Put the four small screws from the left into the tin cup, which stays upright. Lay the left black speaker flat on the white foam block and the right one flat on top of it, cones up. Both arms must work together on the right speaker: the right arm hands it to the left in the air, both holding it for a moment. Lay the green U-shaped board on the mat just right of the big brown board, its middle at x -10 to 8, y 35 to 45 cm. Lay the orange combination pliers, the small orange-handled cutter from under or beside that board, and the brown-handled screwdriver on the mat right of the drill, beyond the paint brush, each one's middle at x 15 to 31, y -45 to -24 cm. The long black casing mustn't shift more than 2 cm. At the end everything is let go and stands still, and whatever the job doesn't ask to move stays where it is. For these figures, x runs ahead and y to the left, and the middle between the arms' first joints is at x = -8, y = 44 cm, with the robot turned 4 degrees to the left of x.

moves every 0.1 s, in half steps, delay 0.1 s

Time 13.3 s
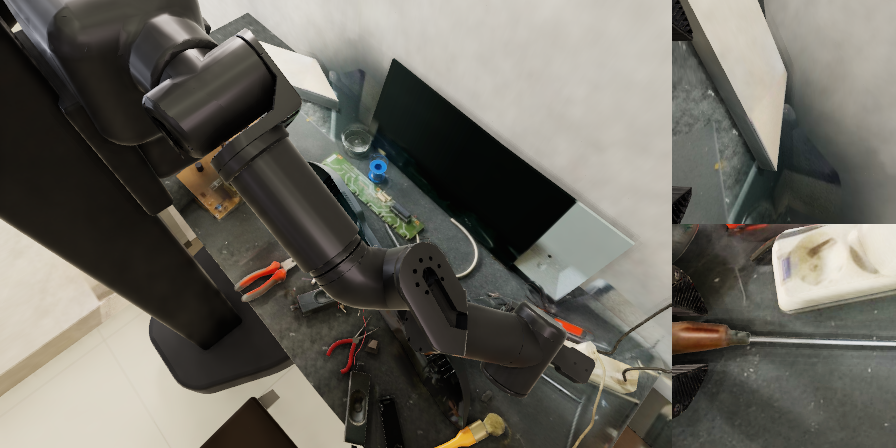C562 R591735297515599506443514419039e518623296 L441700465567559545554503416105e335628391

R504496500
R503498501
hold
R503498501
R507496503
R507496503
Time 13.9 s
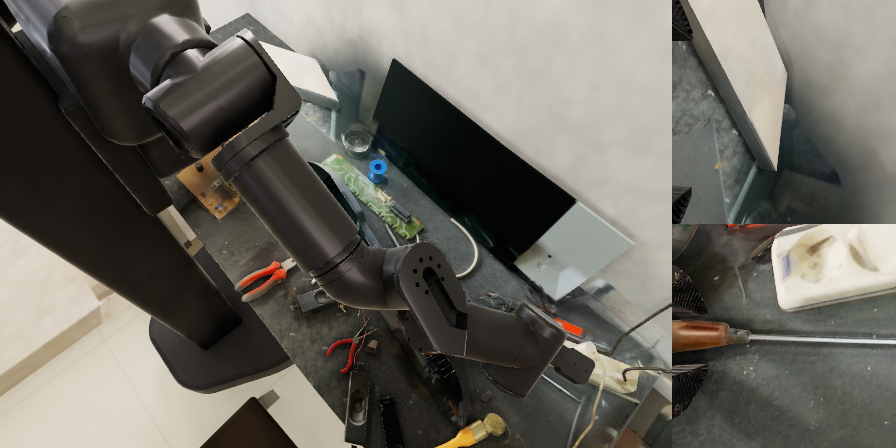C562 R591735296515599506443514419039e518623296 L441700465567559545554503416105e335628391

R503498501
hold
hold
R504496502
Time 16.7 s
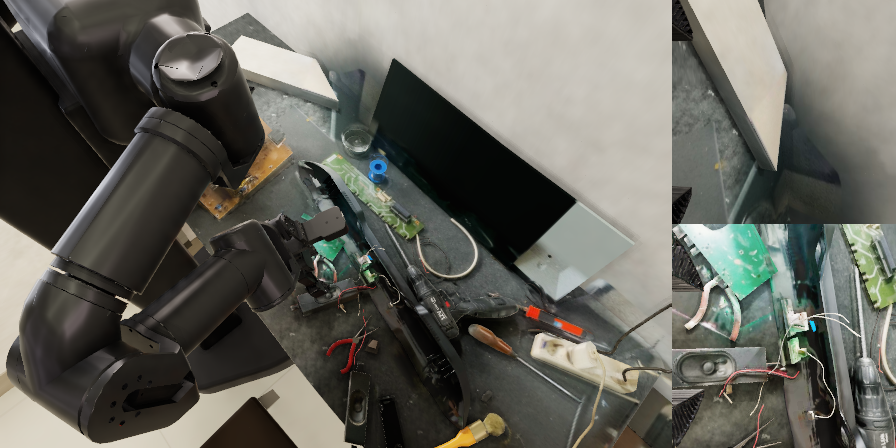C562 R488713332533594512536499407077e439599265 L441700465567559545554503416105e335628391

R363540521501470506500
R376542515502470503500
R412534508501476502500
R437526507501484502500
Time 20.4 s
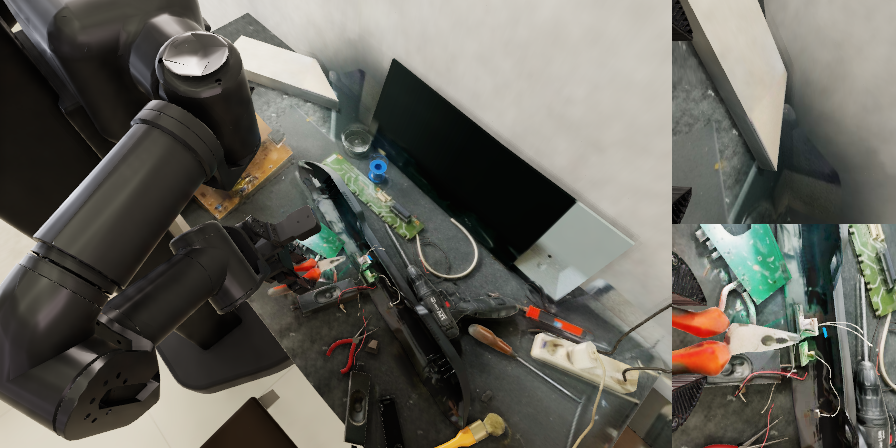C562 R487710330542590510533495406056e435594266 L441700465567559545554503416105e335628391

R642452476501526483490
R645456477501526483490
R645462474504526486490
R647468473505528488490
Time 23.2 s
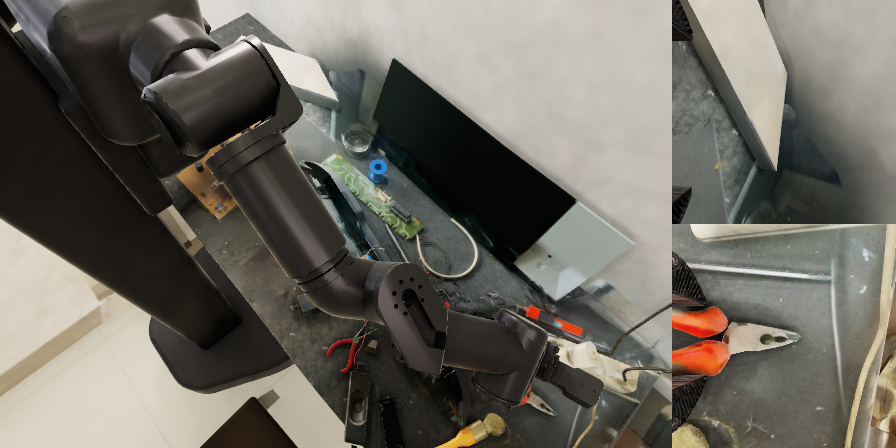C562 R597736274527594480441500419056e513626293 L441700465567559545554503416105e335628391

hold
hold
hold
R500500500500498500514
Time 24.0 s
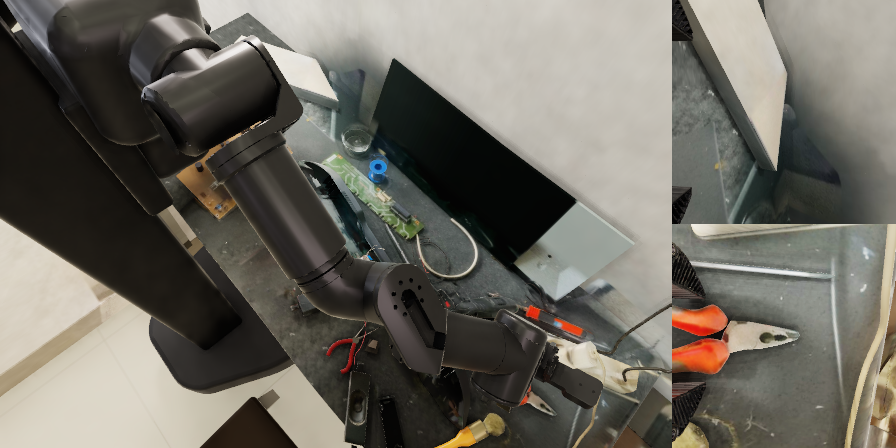C562 R597736273527594480441499419068e513626293 L441700465567559545554503416105e335628391

hold
hold
hold
hold
hold
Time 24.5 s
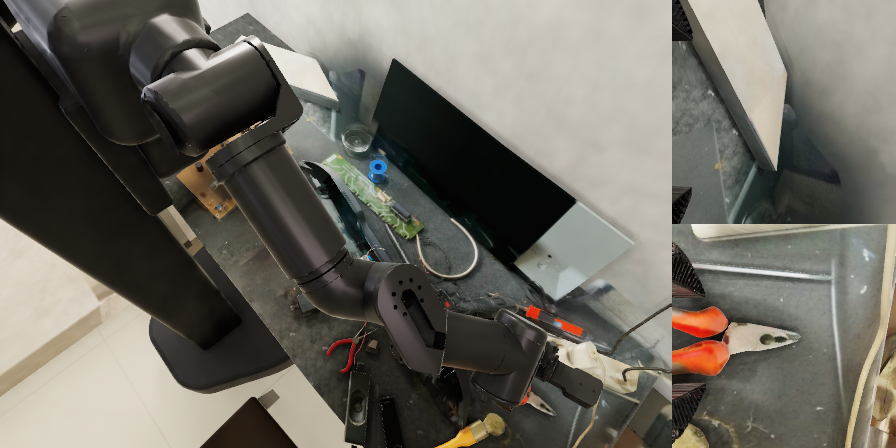C562 R597736274527594480442500419069e513626292 L441700465567559545554503416105e334628391

hold
R498484501 L501498495496504498460
R495470503 L504496491490510494460
R492442510498496497500 L508490482482520492460e466486557
R484424516498494497500 L508484474474526492460e462488576
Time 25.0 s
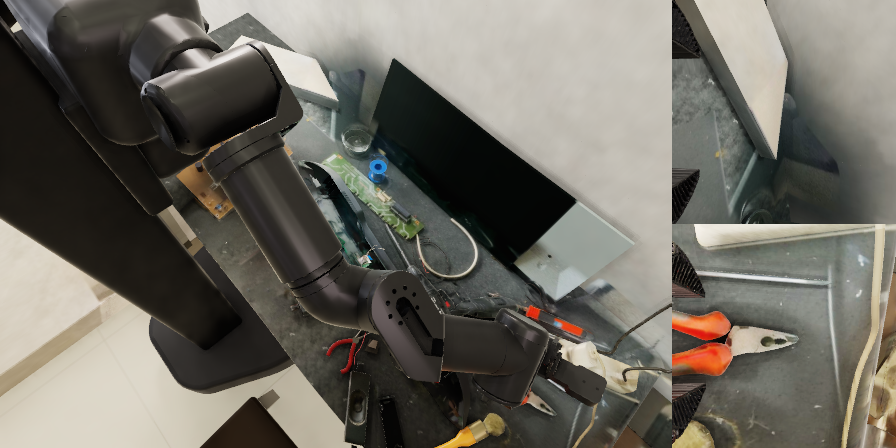C562 R597731275527594480441500419069e510624288 L442699463571559538550495413077e333628394

R477410528499490494500 L515482466468532501461
R472406535497490490500 L521480462464534505471
R457412544497488488500 L536472462471532510484
R445420552498486485500 L537476464475528517495
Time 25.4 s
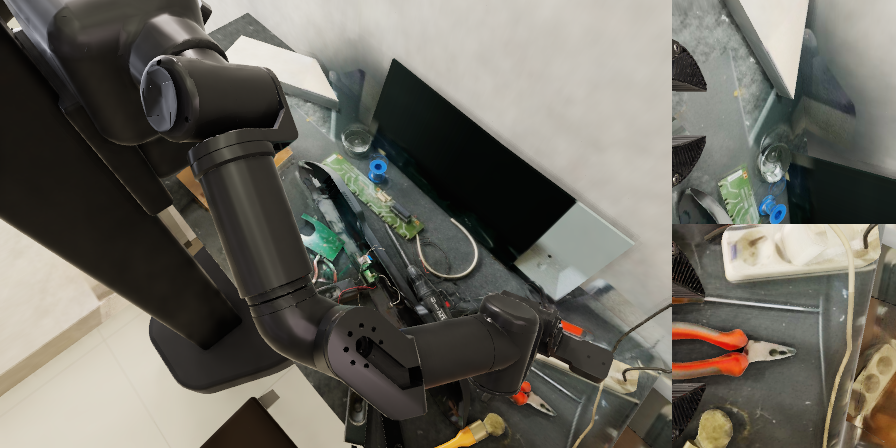C562 R592713282533592481446502416069e497618275 L445697453575566504530472409034e331630410

R422432544496486486500 L540476458482526520500
R406442542495484487500 L538478461488526523500
R399454534493484492500 L535484449493528523500
R401462529492486495500 L537490448499528522500e592538620
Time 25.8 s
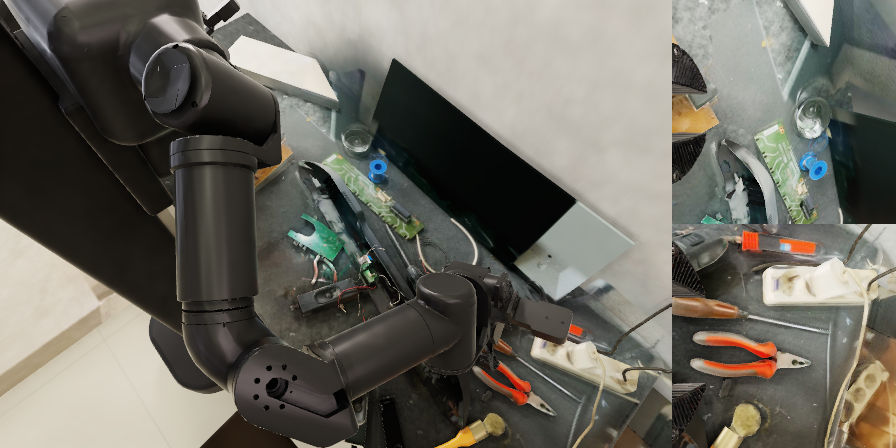C562 R577700291543588482455503411069e477617267 L450695442560577481519463409031e344644427

R427474518493490497500 L533506441503530524500
R451484511496494500500 L521524437507532531500e589496642
R479492503 L522538427510538533500e607492634
R493498500 L521552425516542535500e624490619
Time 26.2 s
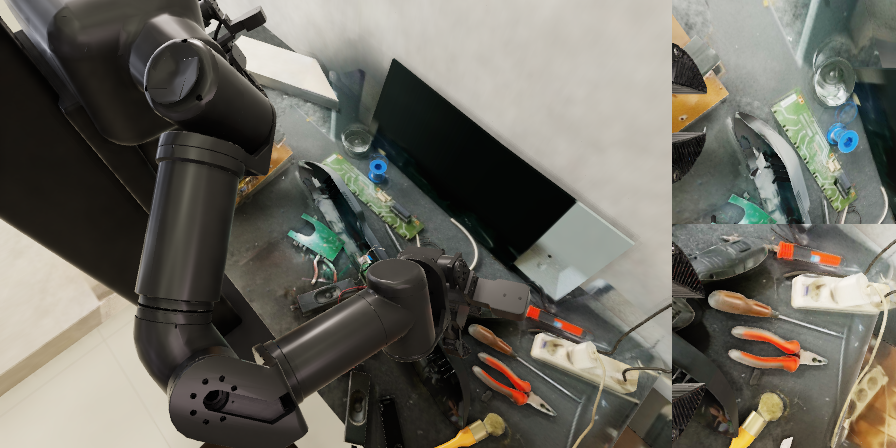C562 R564695295546587481461501408069e465615265 L456696431545585473508466406031e359648445

L519570430524544532500e634496585
L518576436530544527500
L520582439531546521500
L520590444530546519500e632506491
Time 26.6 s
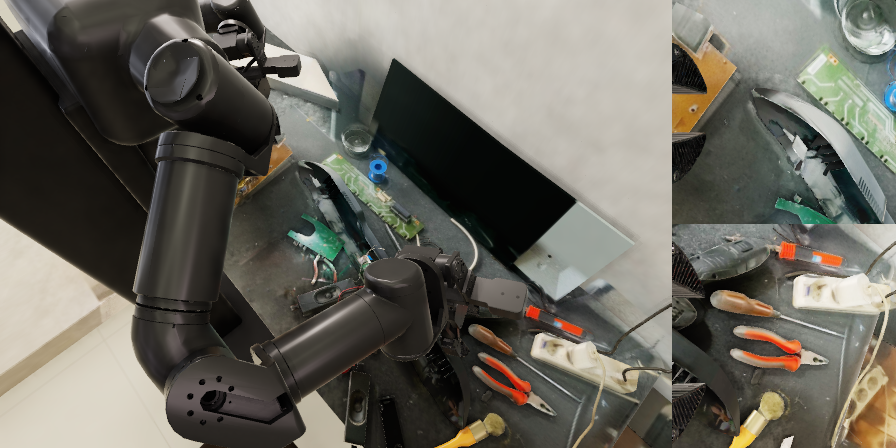C562 R563695295546587481461500408069e464615265 L460709418520596480486483403031e384649459

L518590459530542515500e617498486
L514586473529540513500
L505562481521530511500
L502540487511518507500
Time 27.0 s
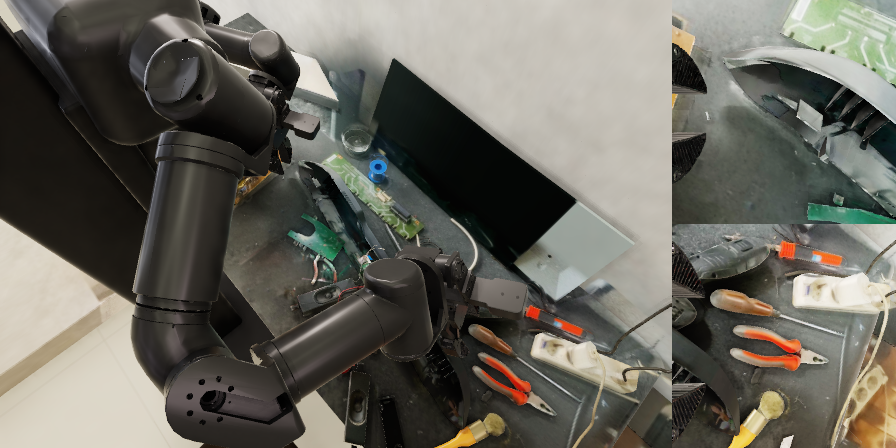C562 R563695295546587481461500408069e464615265 L463727410506600496459499409031e406650455

L502520499507508503500e528488509
L500506500e517488513
L500500504
L498502504
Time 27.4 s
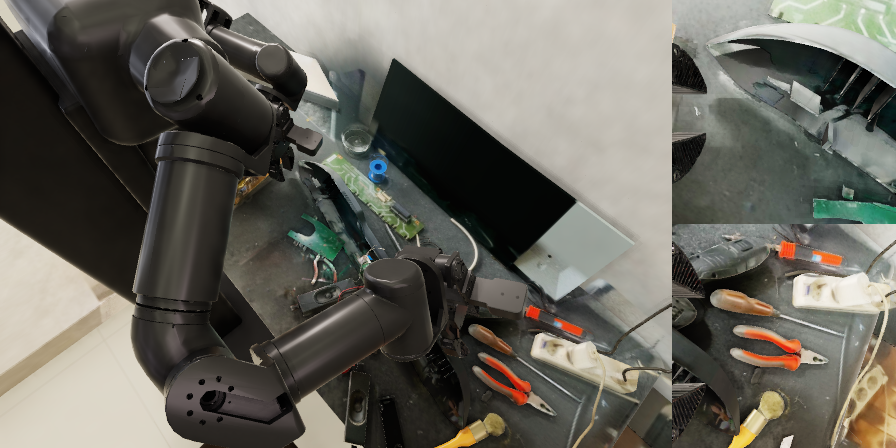C562 R563695295546587481461500408069e464615265 L464730409504600500454501411031e411649454

hold
hold
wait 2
L499506503500500500485
L499512503500500500484
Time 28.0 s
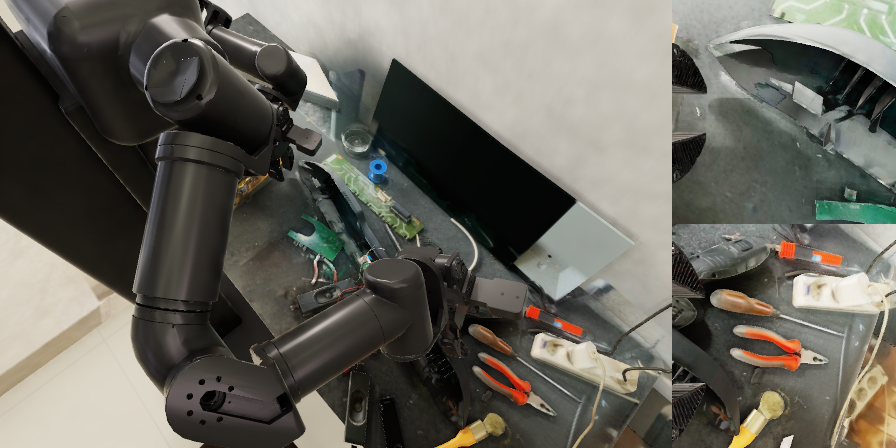C562 R563695295546587481461500408069e464615265 L463731410504600500454502411029e411649454

L498522504500500500488
L497530502e514480524
L495526503e519476528
L497522511
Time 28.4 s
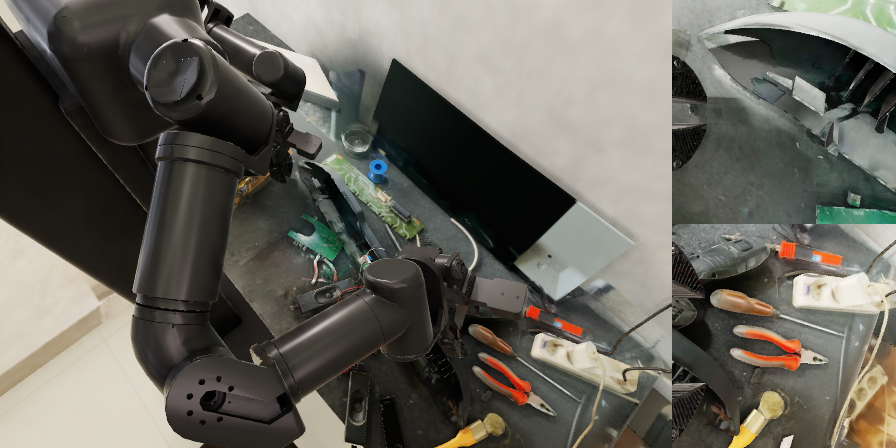C562 R563695295546587481461500408069e464615265 L463735409504600499455501411016e412647456

L499516505
L498508501
Le514486512
Le515486514
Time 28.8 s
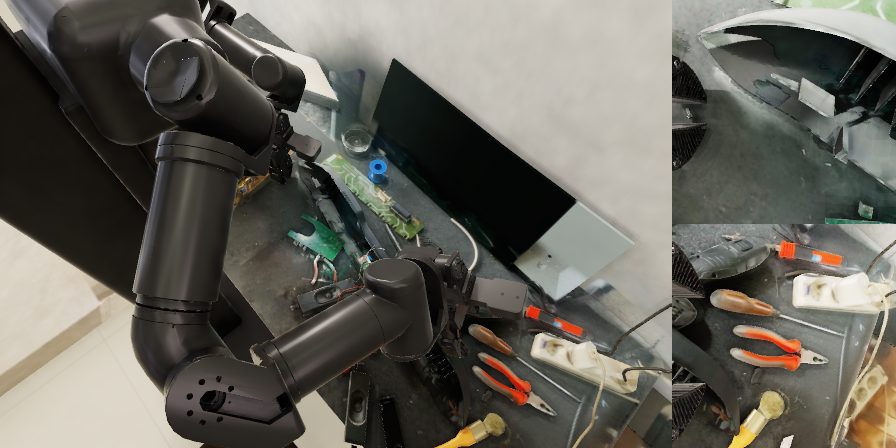C562 R563695295546587481461500408069e464615265 L463738410504600499454501411016e413645458

L501500506
L499502503
hold
hold
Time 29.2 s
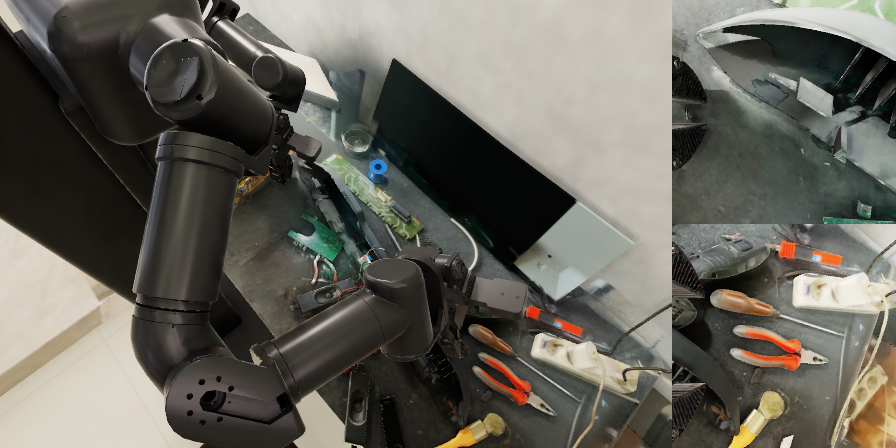C562 R563695295546587481461500408069e464615265 L463738410504600500454502411016e415644460

L500502500
hold
Le509492507
Le509492507
hold
L498502504
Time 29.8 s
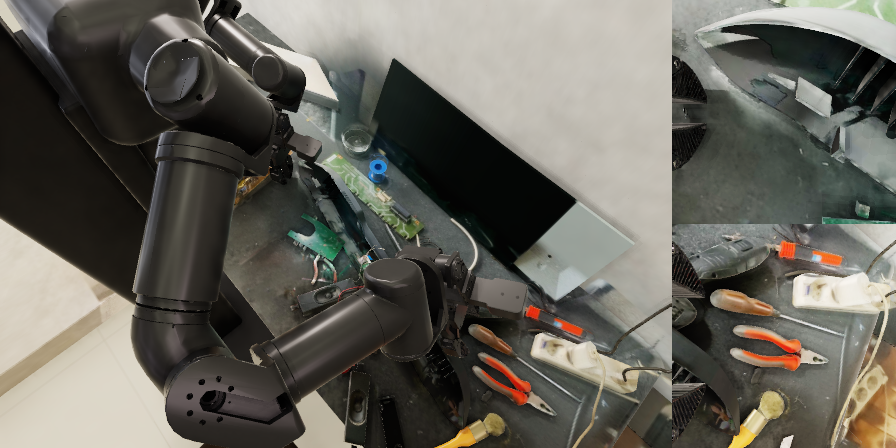C562 R563695295546587481461500408069e464615265 L463738410504600499454501411016e416643460

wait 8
L498504501
L498506501
L498504501
L499504503e505494504
L498504501
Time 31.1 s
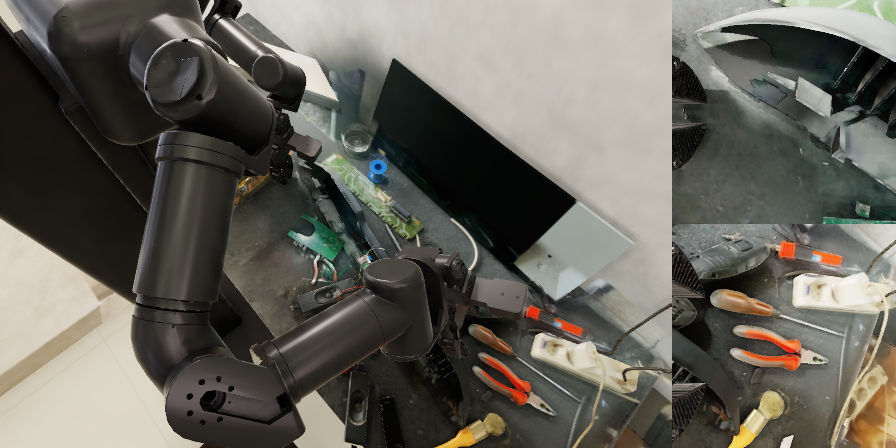C562 R563695295546587481461500408069e464615265 L463738410504600499454501411016e416643461

L499504503
L498504501
L498504501
L498504501
L498504501
L498504501
L498504501
L498504501
L498504501
L498504501
L498504501500500500495
L498502501500500500495
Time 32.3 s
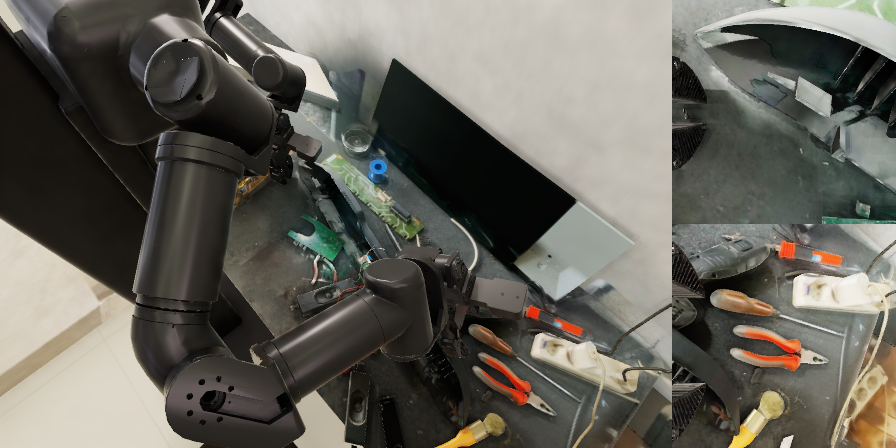C562 R563695295546587481461500408069e464615265 L463738410504600499454501411015e417642461

L498502501501498502495
L497502499501498502495
L496502498500500500495
L495502496498500501495
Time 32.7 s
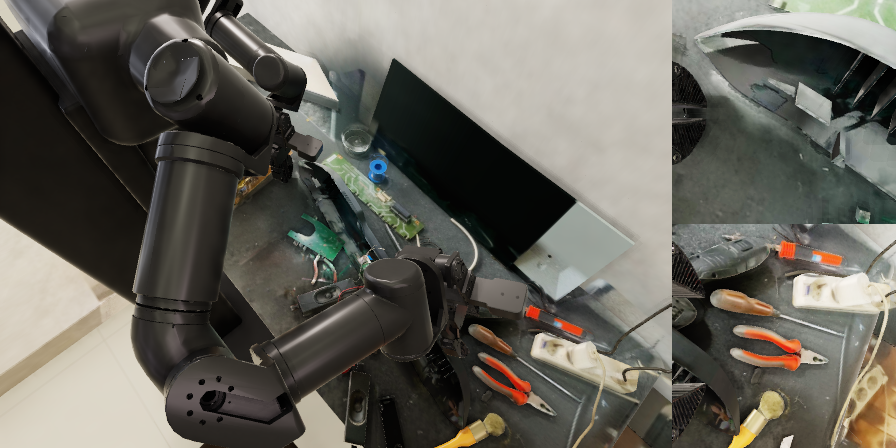C562 R563695295546587481461500408069e464615265 L463738411504600500454502411008e417642461

L495502496498500501495
L495502496498500501495
L495502496498500501495
L495502496498500501508
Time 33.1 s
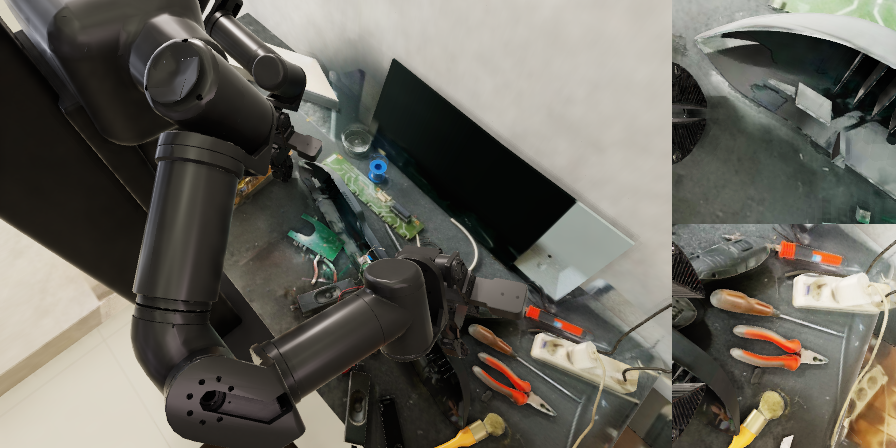C562 R563695295546587481461500408069e464615265 L463738411504600500454502411008e417642461

L495502496
L495502496
L495502496
L495502496
L495502496
L495502496
L495502496
L495502496
L495502496
L495502496
L495502496
L495502496
L499492494
L499480491497498499500
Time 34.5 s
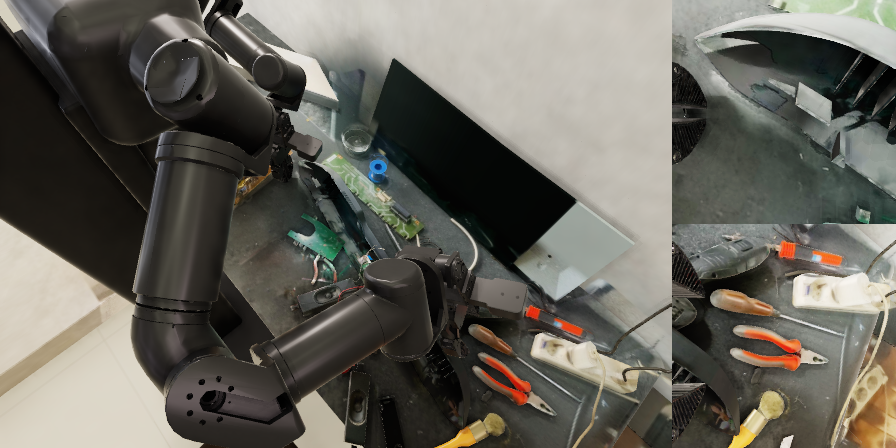C562 R563695295546587481461500408069e464615265 L463738411504600500454502411008e417642462

L509448492495496496500
L515422491493492492500
L512412516492486491500
L503412540494480490500e457464560
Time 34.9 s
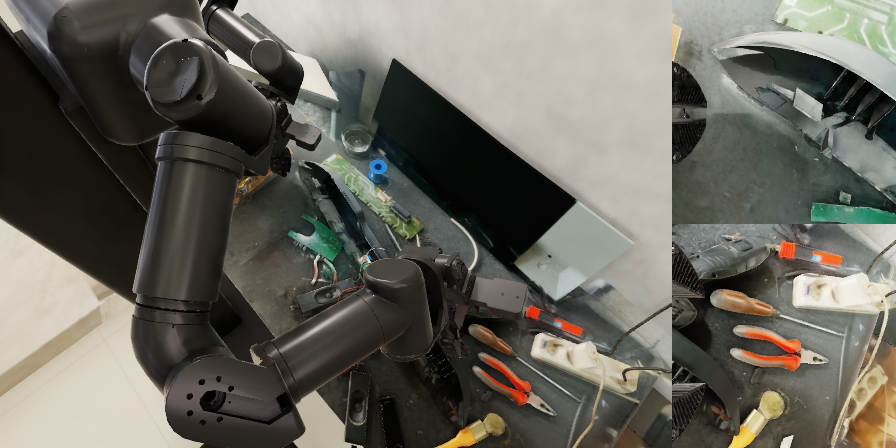C562 R563695295546587481461500408069e464615265 L463727410506600497458500409008e414640465

L505438579498474489500e446458562
L510462596499474491500
L540486599499474491500
L575498588500474488500
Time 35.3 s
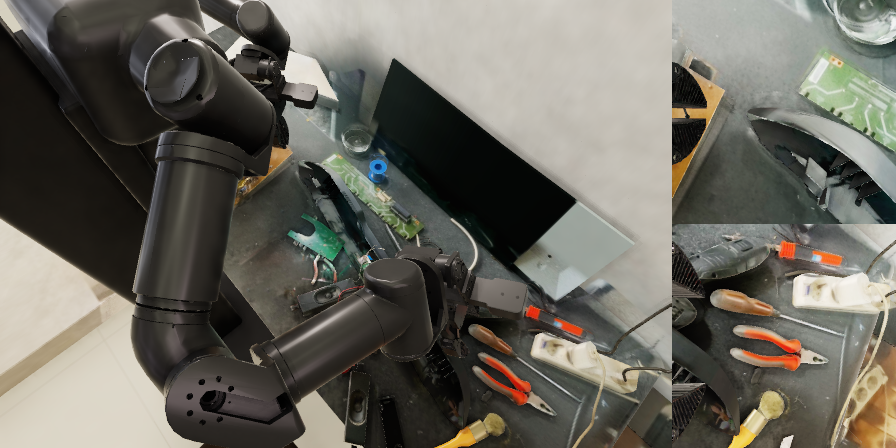C562 R563695295546587481461500408069e464615265 L465718426512599497475500403008e405633475

L605504568502476487500
L619504548499480487500
L631504520496484486500
L630510516498484485500e565516461
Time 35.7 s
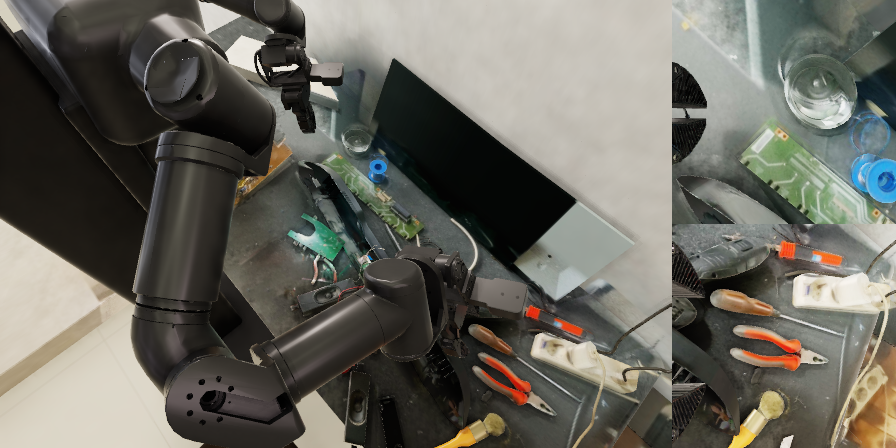C562 R563695295546587481461500408069e464615265 L485719438521598499490501401008e410632475

L624522501496486486500e564520451
L610536493496484489500
L578548491497488495500
L553552492498492497500
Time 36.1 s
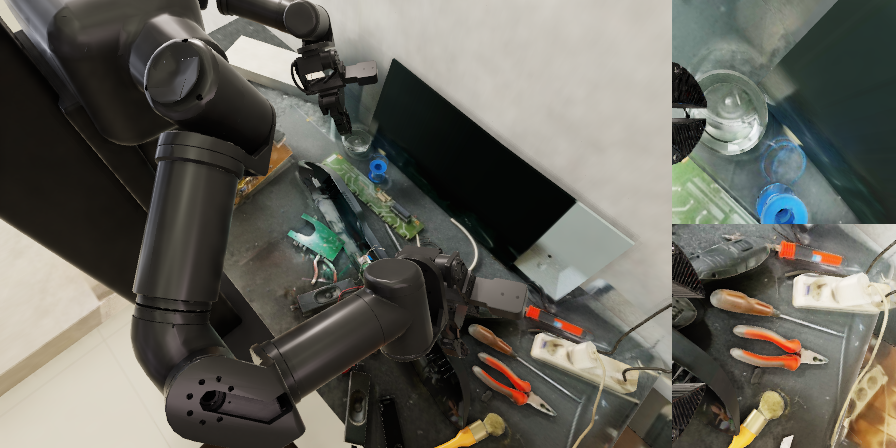C562 R563695295546587481461500408069e464615265 L509725440530595500500500400008e422634467

L527540498
L510524497
L501512495
L502504492
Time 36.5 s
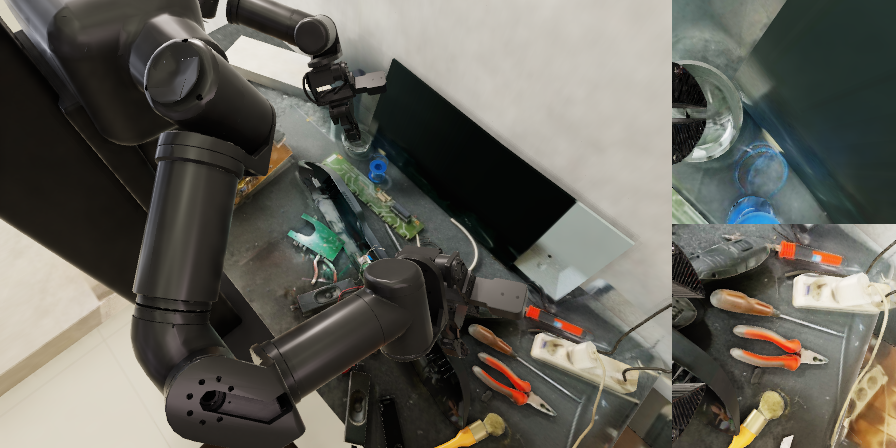C562 R563695295546587481461500408069e464615265 L514732440531595501503500400008e427635462

L502500492
L502498492
L503498493
L503498493
L503498493
L503498493
L501498495
L501498495
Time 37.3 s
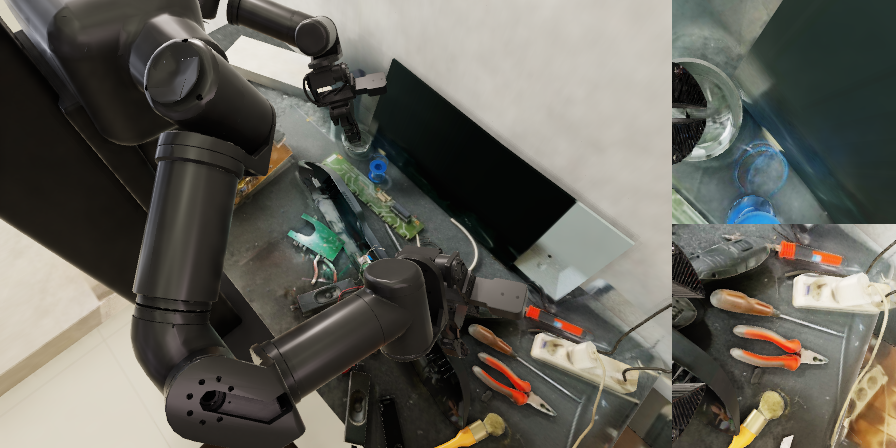C562 R563695295546587481461500408069e464615265 L514732440531595501503500400008e427635461

hold
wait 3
L501498497498500501514
L500498500500500500508
L501500502500500500505
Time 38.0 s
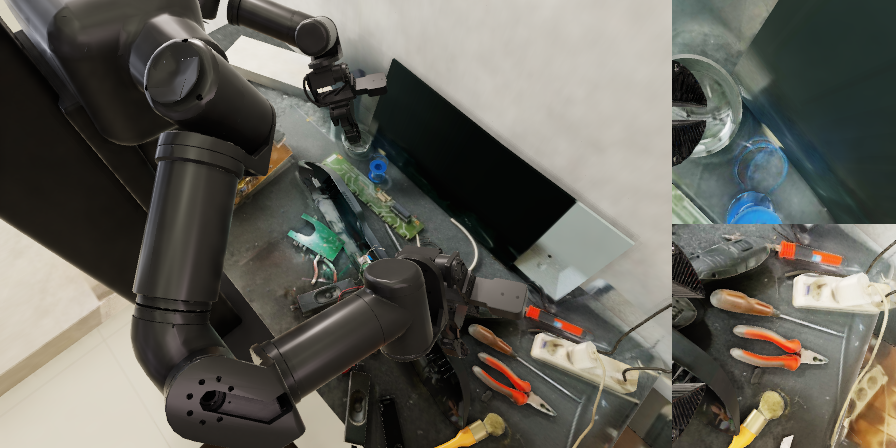C562 R563695295546587481461500408069e464615265 L514732439531595500503499400013e427635461

hold
hold
hold
hold
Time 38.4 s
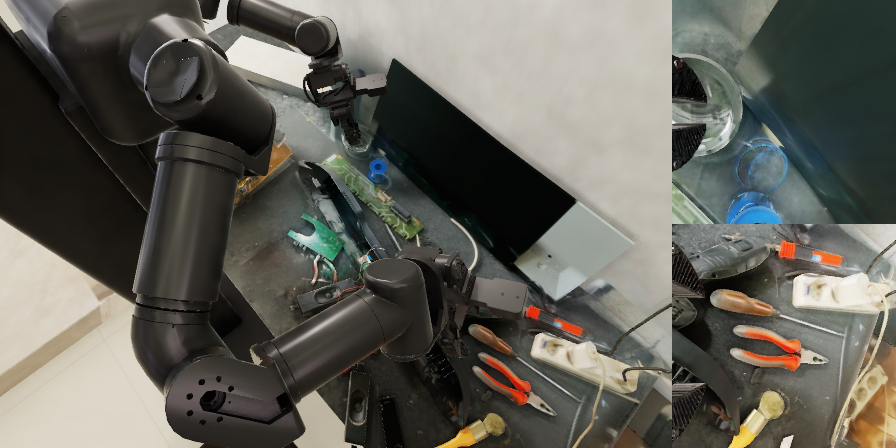C562 R563695295546587481461500408069e464615265 L514732439531595500503499400016e427635462

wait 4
L496484498
L491466493497500499500
L479434480492502498514
L470412469487504498514
L459402447484506496511
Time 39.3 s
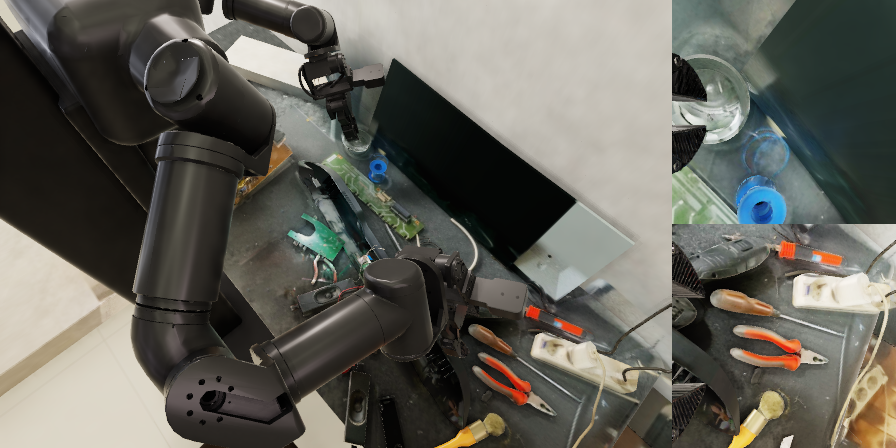C562 R563695295546587481461500408069e464615265 L511723436531595497502496400022e423635465

L451402434482506497505
L436420415482506501500
L431434406486506504500
L420464396486506508500e461538477
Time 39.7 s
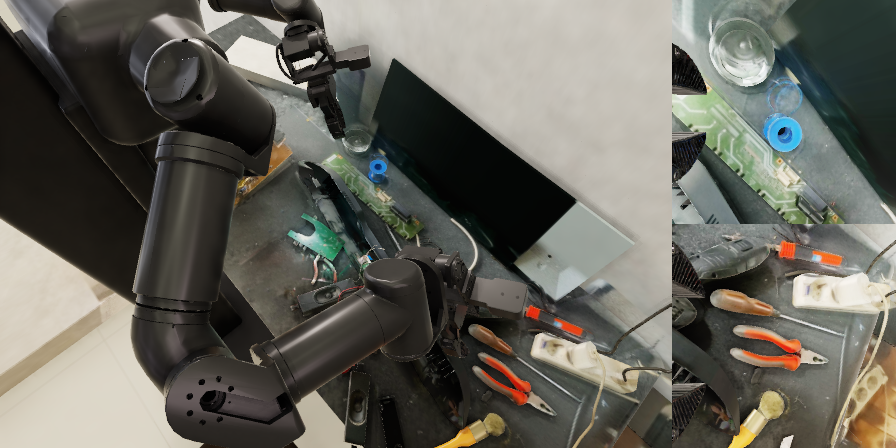C562 R563695295546587481461500408069e464615265 L500704422531594485499484401030e415636469

L416484394486506508500e461544470
L409508389488504512500
L408520392491502512500
L408540392490502515500
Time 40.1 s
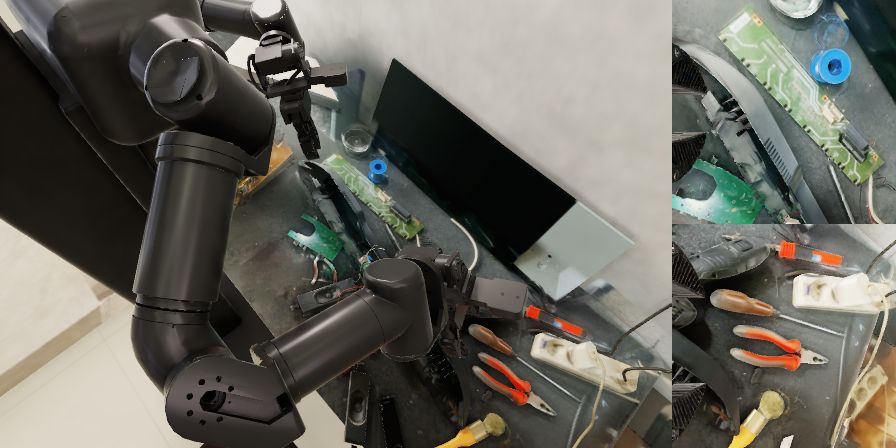C562 R563695295546587481461500408069e464615265 L484702402525594477498477403030e408644463

L411550393491500517500
L414560398499498517500
L414562395500498516500
L415570397508496518500e487532435
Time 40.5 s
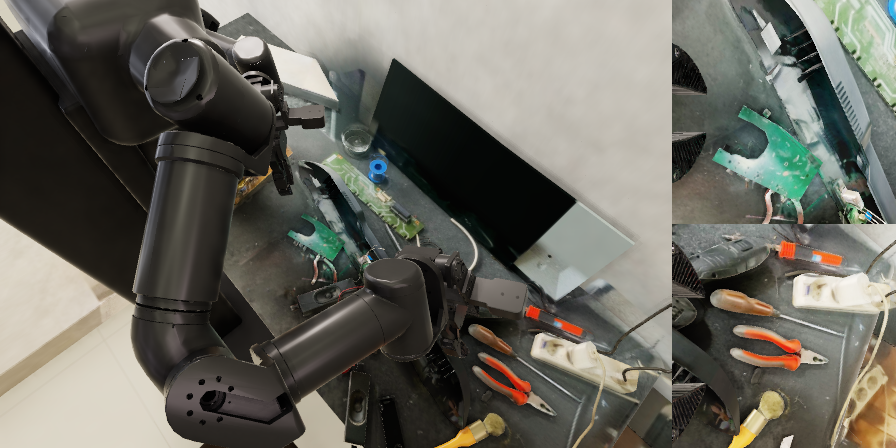C562 R563695295546587481461500408069e464615265 L468712382515596475502474403030e402652453

L418576405516494519500e497530425
L428572415525496518500
L436570427529494518500
L457548447522496513500
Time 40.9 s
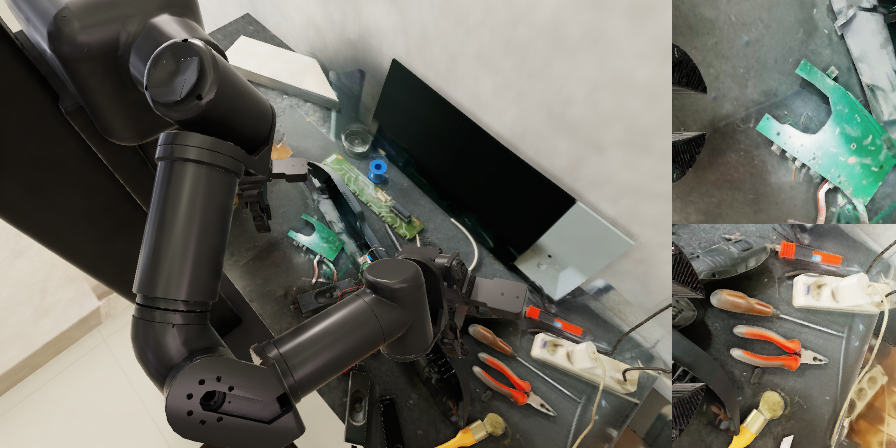C562 R563695295546587481461500408069e464615265 L455727365505599490510489401030e402657438

L467534468517498509500
L487516489510498506500
L490506494e512498500
L500502504
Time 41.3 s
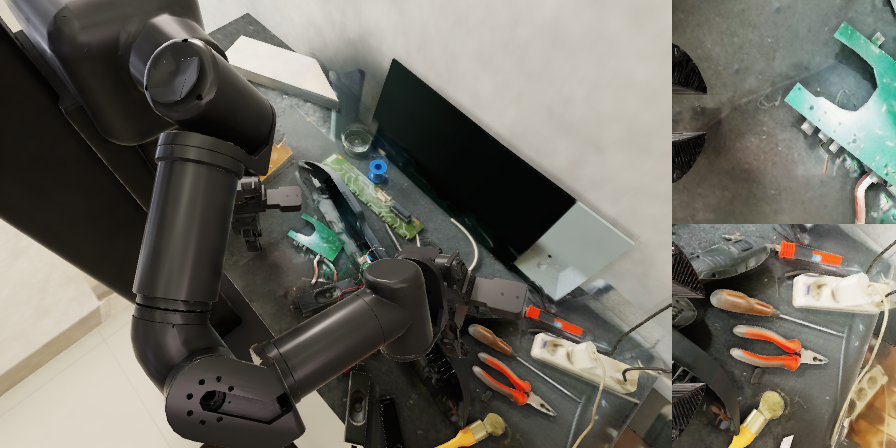C562 R563695295546587481461500408069e464615265 L450733359500600499512499401030e404659428

hold
hold
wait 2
L496506500500500500485
L497510502500500500485
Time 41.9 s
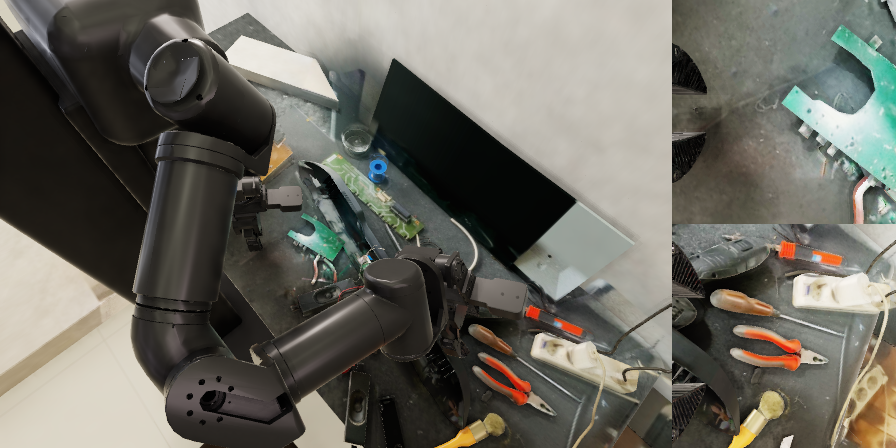C562 R563695295546587481461500408069e464615265 L450733359500600499512500401029e405659429

L495520503500500500488
L493526504
L493524504
L495518503
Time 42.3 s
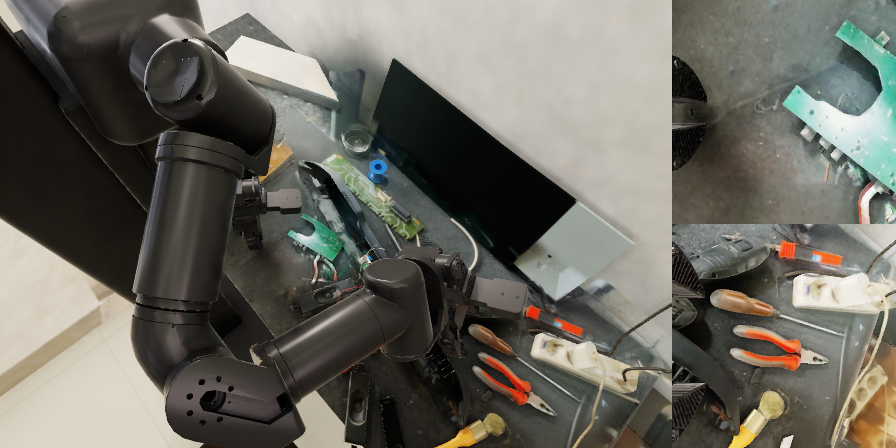C562 R563695295546587481461500408069e464615265 L449737360500600499512499401016e405659429

L498512501e510496508
L500508500e512496509
L501504502
L500504504
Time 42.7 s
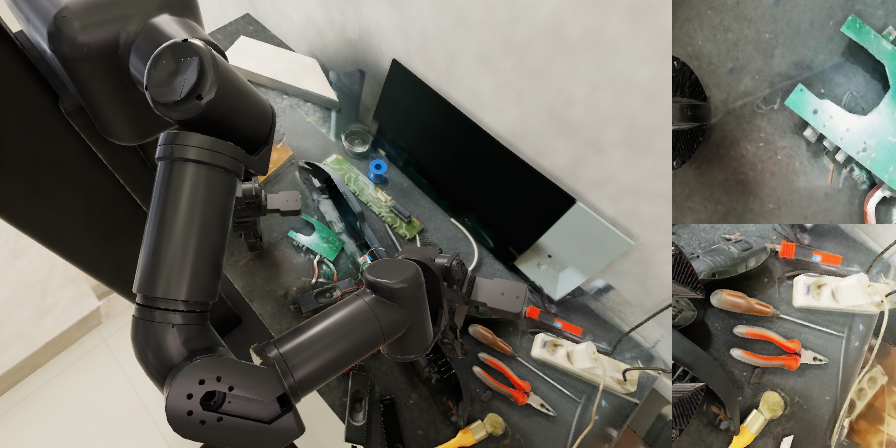C562 R563695295546587481461500408069e464615265 L449738359500600499512499401016e406658429

L500504504
L500504504
L500504504
L499504503
L499504503
L500504504
L500504504
L498504504
L498504504
L500504504
L500504504
L498504504500500500495
L498502504500500500495
L499502503500500500495
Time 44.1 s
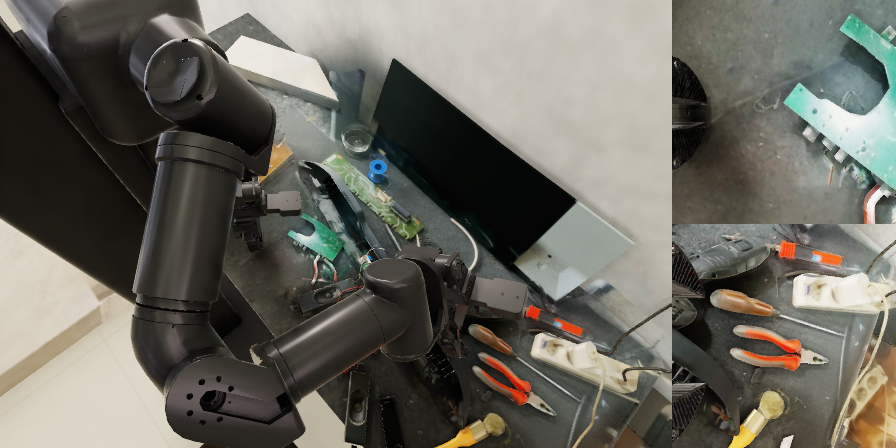C562 R563695295546587481461500408069e464615265 L449738359500600499512499401014e406658430

L499504503500500500495
L499502503500500500495
L499502503500500500495
L499502503500500500495
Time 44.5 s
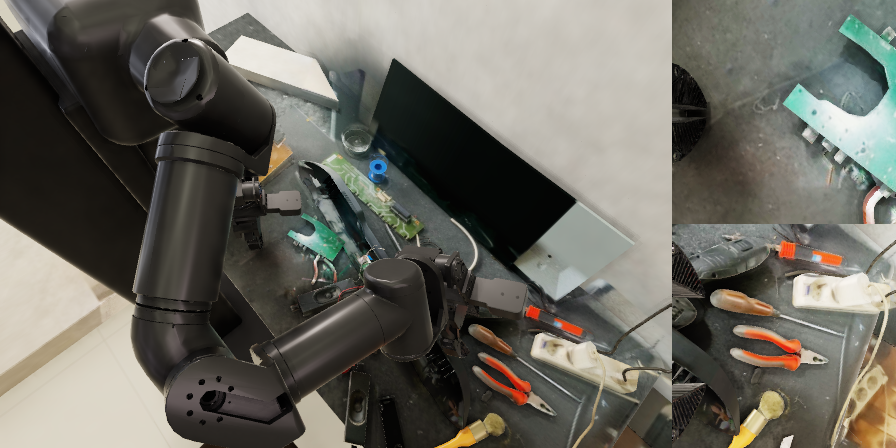C562 R563695295546587481461500408069e464615265 L449738360500600499512499401005e406658430

L498502501
hold
hold
L499502503500500500508
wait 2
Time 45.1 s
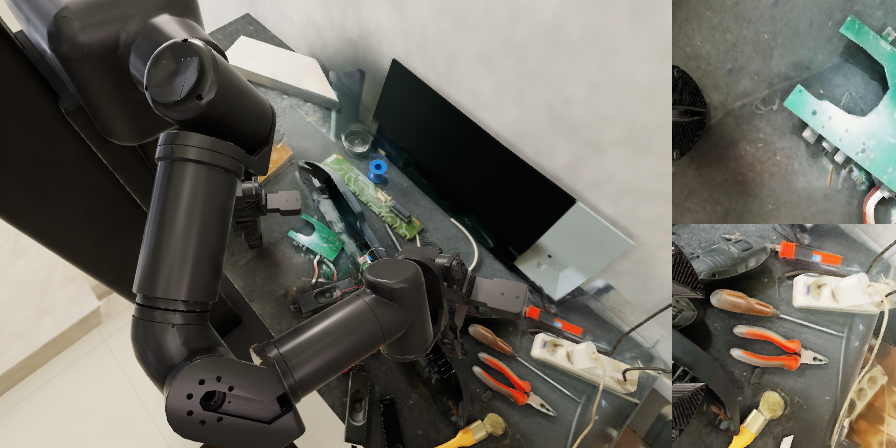C562 R563695295546587481461500408069e464615265 L449738360500600499512499401004e406658430

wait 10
L500488504496500498500
L502474508492502495500
L521446524484504489500
L539426538476506484500
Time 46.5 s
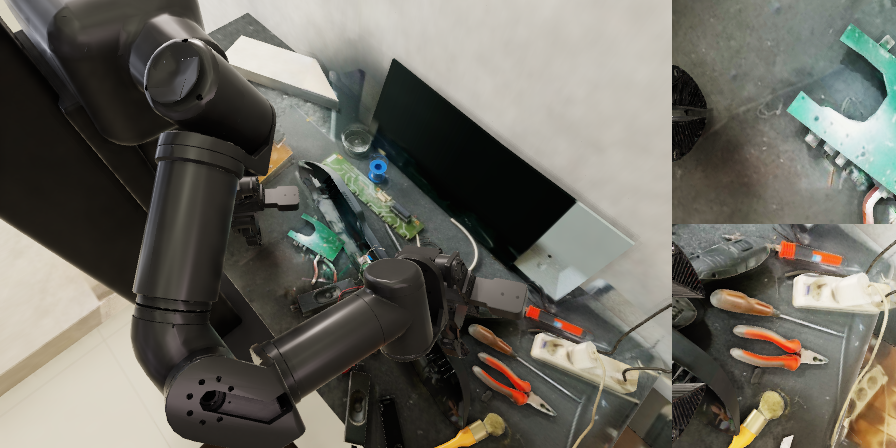C562 R563695295546587481461500408069e464615265 L449735361502600495511495401004e404658435

L559420568477508481500
L570420582478508478500
L580426596488506479500
L581430598494504482500
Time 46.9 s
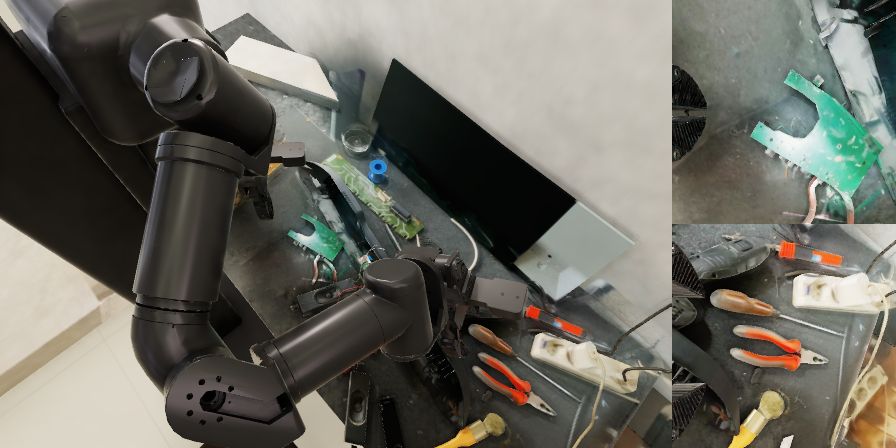C562 R563695295546587481461500408069e464615265 L459721374513597479504478403004e403652452

L586430593498504485500
L584434599504502486500
L589442599506500487500
L590450600509500488500
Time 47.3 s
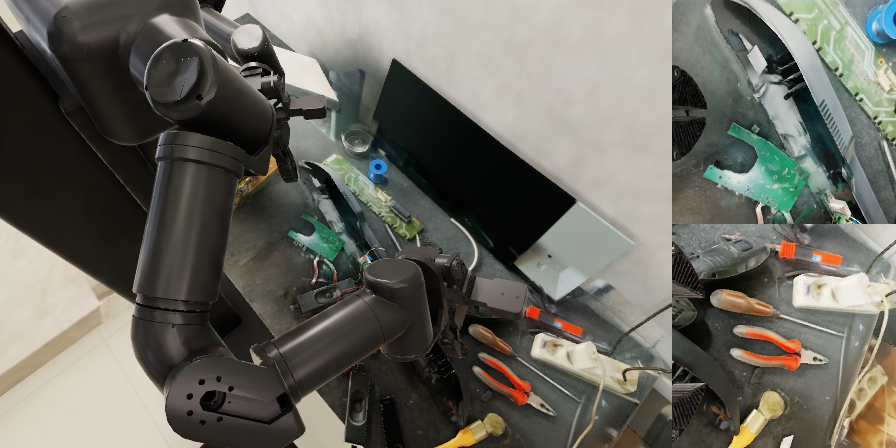C562 R563695295546587481461500408069e464615265 L475708392521595477499477403004e407642465

L592466604512498488500
L593476605513496490500
L590500605512494493500
L589514603512494493500
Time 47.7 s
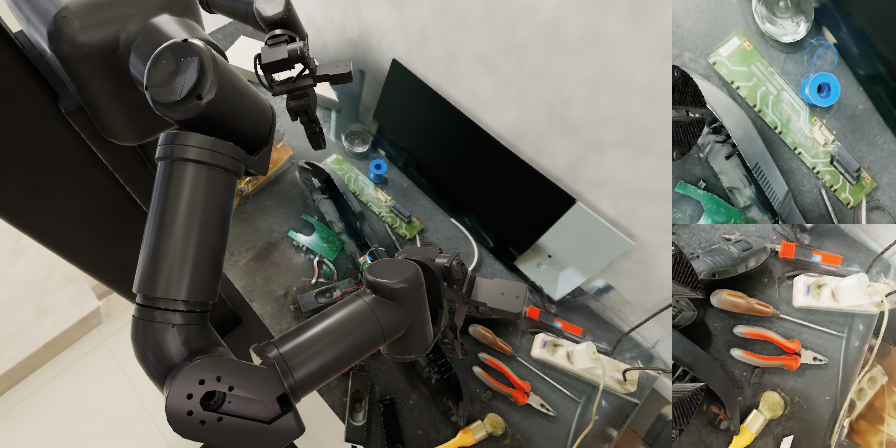C562 R563695295546587481461500408069e464615265 L492703413528595484499484401004e414634471

L574544598514496496500e532492491
L566560591514496496500e534500482
L550582573512496500500
L542594563513496502500
